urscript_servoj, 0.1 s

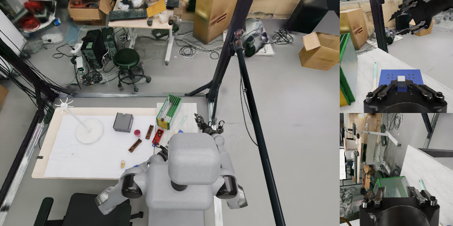R joints -70 67 25 124 115 -7 47, 507 -137 158, 82 36 -45, -41 -18 -89, 44. L joints 76 -56 11 -128 -15 28 -11, 359 -34 90, 71 -56 -44, -64 -76 -7, 16. Camera -105 30 1365, 47 1 -88, 1 -100 -1
servoj([-1.2263, 1.1740, 0.4446, 2.1657, 2.0078, -0.1212, 0.8229]) # right
rq_move(126) # right
servoj([1.3232, -0.9736, 0.1873, -2.2295, -0.2668, 0.4961, -0.2007]) # left
rq_move(209) # left

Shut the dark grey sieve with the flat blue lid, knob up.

servoj([1.3222, -0.9784, 0.1808, -2.2413, -0.2964, 0.5347, -0.1994]) # left
rq_move(255) # left
